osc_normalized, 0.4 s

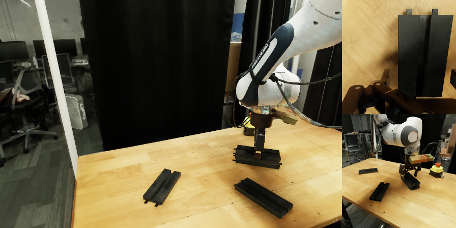R 521 -167 40, 0 0 -100, -61 79 0, 84. Camera 88 495 480, 79 -51 -35, -55 -83 -3

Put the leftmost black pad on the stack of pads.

[0.027, 0.106, 0.283, -0.003, 0.002, 0.161, -1.00]
